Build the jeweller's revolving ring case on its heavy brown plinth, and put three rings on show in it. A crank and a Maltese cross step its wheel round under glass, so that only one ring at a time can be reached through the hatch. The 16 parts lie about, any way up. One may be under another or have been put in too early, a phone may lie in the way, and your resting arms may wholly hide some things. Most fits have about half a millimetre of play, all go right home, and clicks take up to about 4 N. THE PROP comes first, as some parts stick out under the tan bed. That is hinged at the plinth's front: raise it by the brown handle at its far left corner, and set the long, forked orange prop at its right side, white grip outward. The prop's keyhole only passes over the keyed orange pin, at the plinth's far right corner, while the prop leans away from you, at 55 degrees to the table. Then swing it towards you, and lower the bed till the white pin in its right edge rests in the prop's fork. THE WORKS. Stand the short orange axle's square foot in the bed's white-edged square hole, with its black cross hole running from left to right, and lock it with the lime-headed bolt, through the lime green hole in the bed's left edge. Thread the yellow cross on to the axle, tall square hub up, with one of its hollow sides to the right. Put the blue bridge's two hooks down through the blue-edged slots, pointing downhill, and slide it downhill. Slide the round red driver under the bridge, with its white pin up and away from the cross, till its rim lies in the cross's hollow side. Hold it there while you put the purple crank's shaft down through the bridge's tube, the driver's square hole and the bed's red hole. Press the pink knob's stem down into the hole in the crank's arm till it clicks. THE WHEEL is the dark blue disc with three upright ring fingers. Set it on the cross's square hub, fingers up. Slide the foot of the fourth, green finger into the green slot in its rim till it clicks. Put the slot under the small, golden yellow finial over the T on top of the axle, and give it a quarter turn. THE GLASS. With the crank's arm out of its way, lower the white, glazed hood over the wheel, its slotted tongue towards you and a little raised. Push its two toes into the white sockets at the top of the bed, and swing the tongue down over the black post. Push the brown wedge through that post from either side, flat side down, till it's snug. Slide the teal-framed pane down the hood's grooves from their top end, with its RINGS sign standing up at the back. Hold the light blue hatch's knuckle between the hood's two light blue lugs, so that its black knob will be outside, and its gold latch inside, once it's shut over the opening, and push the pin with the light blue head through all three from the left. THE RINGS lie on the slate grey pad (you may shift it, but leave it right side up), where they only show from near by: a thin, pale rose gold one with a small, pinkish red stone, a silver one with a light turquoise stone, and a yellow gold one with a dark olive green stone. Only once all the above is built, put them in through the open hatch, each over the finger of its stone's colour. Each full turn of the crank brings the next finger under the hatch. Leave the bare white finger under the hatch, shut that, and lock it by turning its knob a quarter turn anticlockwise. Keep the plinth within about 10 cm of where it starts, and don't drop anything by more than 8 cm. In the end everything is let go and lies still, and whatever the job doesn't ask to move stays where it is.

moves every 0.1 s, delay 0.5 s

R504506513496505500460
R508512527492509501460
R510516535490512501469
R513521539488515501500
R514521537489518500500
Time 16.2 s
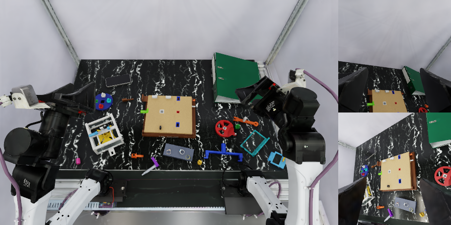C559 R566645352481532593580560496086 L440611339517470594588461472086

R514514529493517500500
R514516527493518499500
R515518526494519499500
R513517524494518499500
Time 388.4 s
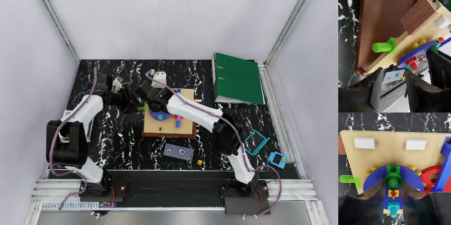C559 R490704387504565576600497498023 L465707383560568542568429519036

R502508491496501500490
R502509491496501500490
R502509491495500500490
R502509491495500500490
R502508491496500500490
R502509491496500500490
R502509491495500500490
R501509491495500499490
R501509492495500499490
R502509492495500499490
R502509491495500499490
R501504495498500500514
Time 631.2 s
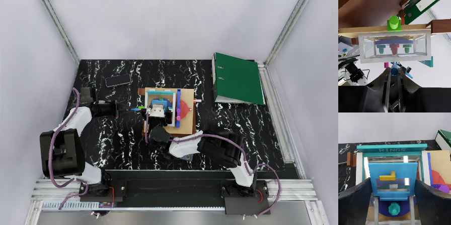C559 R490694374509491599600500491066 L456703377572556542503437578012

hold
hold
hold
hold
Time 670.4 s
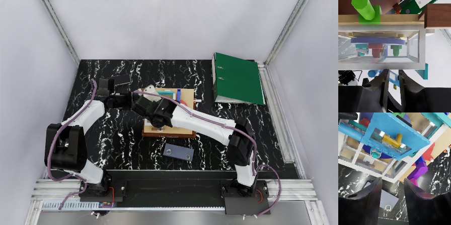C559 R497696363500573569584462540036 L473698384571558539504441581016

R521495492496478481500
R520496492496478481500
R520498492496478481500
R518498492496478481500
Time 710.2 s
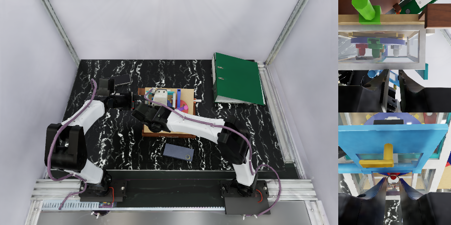C559 R489709368503565576600501495020 L473698384572558539504441581016

R503509504
R503510504
R503510503
R503510502
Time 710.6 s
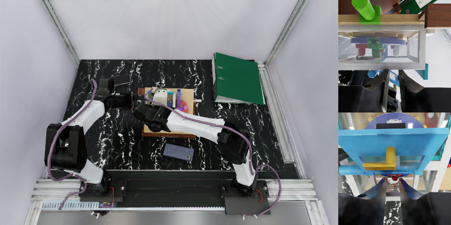C559 R489709369503564576600502495020 L473698384572558539504441581016

R503509502
R503509501
R503509501
R502508501
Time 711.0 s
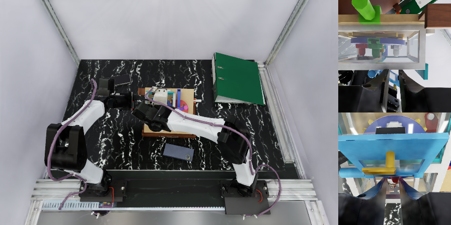C559 R489709370503564577600503495020 L473698384572558539504441581016

R502507501
R502505501
R502505501
R502505501
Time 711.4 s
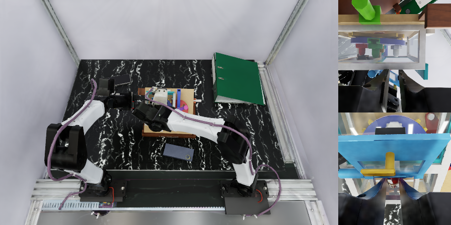C559 R489710370502564577600502495020 L473698384572558539504441581016

R502504501
R502504501
R502504501
R502504501
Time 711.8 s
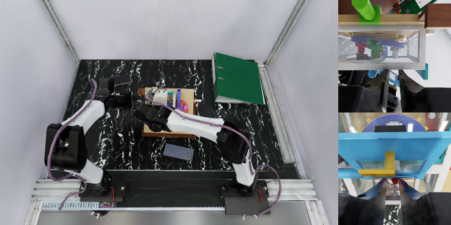C559 R489710370503564577600502495020 L473698384572558539504441581016

R502504501
R502504501
R502504501
R502503500
R502502499
R502501498
R502500497
R502499496
R502498495
R502498495
R501497494
R501496493
R501495492
R501495492
R500494493
R498488494
R498487494
R498487494
R498487494
R498488495
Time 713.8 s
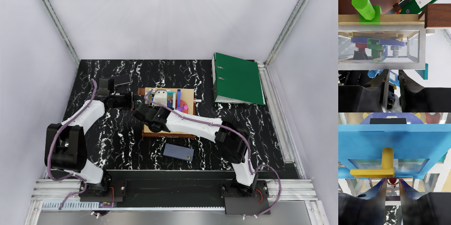C559 R490712369504565576600499495020 L473698384572558539504441581016

R499489497
R499491498
R499491498
R499492499
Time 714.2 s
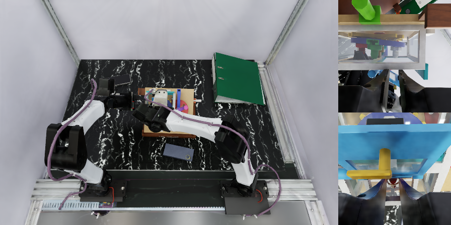C559 R490712369505565575600499494020 L473698384572558539504441581016

R498495502
R498497503
R498499504
R498500503
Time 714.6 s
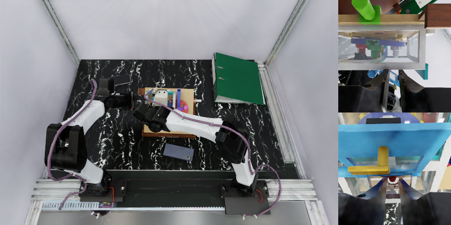C559 R490711368505566575600499494020 L473698384572558539504441581016

R498500503
R498500502
R498500502
R498500502
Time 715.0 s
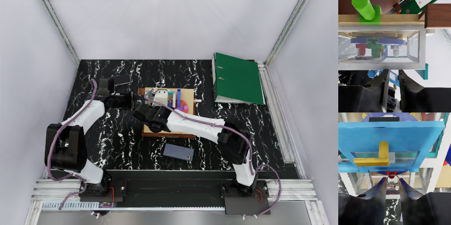C559 R490710368505566575600500494020 L473698384572558539504441581016

hold
hold
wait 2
R501502501
R502502501
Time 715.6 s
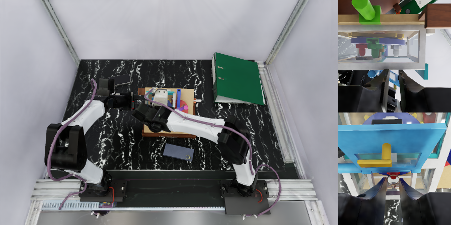C559 R490709368504565576600501494020 L473698384572558539504441581016

R502503501
R501503501
R502504501
R503505501
R503506502
R504507502
R505507502
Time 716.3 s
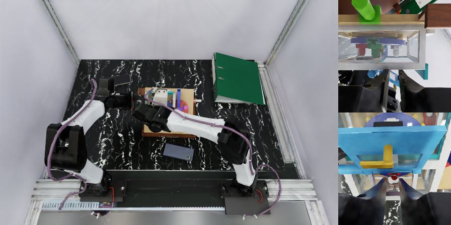C559 R489709368503565576600502494020 L473698384572558539504441581016

R505507501
R506508501499500497500
R506508501499500497500
R506508501499500497500
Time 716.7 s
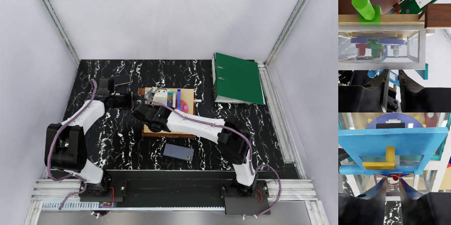C559 R489709369503564577600503494020 L473698384572558539504441581016

R506507501
R504505501
R503503502
R502501502
R501501501
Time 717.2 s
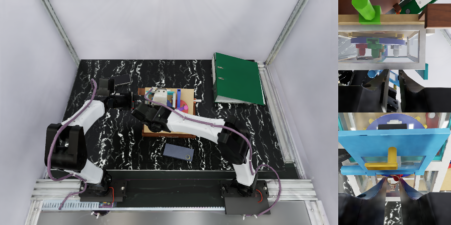C559 R489709369502564577600502495020 L473698384572558539504441581016

hold
hold
hold
R500502500
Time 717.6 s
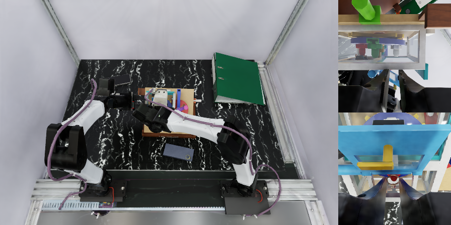C559 R490710369503564576600501495020 L473698384572558539504441581016

R500503501
R500503501
R500504501
R500505502
R500506502
R500506503
R500506503
R500506502
R500506501
R500506501
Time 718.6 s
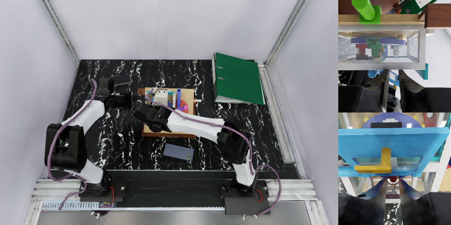C559 R490710369503564577600501495020 L473698384572558539504441581016

R500505501
R500505501
R500505500
R500504500
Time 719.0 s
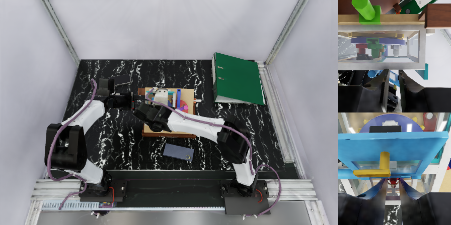C559 R490710370503564577600501494020 L473698384572558539504441581016

R500503500
hold
hold
hold
R499500499499499500514
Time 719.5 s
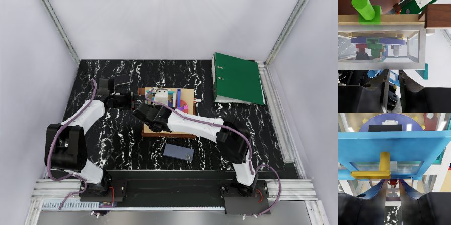C559 R490711370504564577600501495020 L473698384572558539504441581016

R500500499499499500508
R500500499499499500506
hold
hold
